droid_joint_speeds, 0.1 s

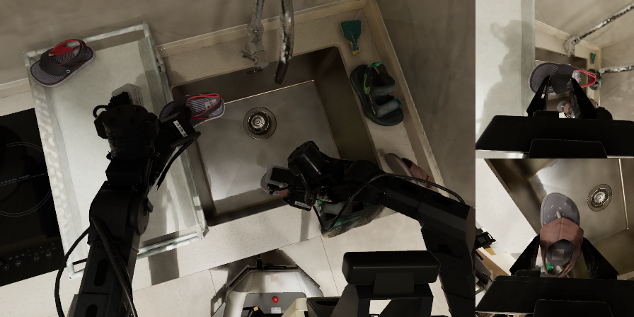R joints 52 125 -117 46 -16 -30, 343 35 267, 10 27 -96, 96 -28 2, 71. L joints -4 80 -89 23 -10 -30, 463 283 477, 71 -24 -66, 18 -84 50, 34. Camera 295 194 1054, 14 -3 -99, -2 -100 3

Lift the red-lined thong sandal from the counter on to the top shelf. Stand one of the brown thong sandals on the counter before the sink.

[0.18, 0.00, 0.03, 0.09, 0.02, -0.25, 0.68, 0.58, 0.31, -0.54, 0.20, -0.55, 0.13, 1.00]
